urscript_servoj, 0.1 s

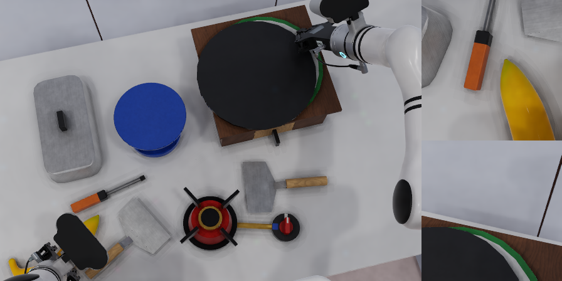R joints 48 111 -43 -47 -156 -61 138, 576 -277 132, 61 20 -77, 31 -95 0, 0. L joints -40 -74 170 106 153 56 -212, 282 268 29, 30 7 -95, -84 -45 -30, 49. Camera 109 27 1024, 32 -8 -94, -25 -97 0
servoj([0.8414, 1.9448, -0.7507, -0.8224, -2.7194, -1.0582, 2.4097]) # right
rq_move(255) # right
servoj([-0.6975, -1.2930, 2.9655, 1.8460, 2.6721, 0.9759, -3.6929]) # left
rq_move(54) # left

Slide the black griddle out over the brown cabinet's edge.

rq_move(42) # left
